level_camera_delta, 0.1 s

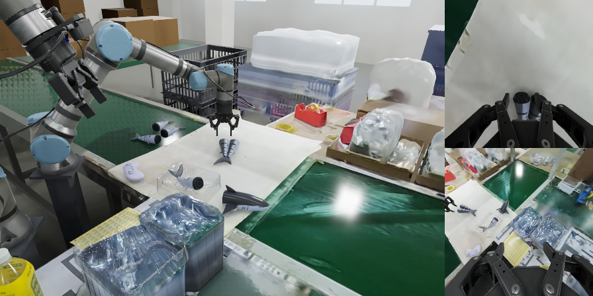R -274 243 638, 48 88 4, 8 0 -100, 88. L 10 620 1303, 0 100 0, 100 0 0, 61. Camera 681, 0 47 88, 100 0 0

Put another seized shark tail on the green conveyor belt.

L500511500500500500499
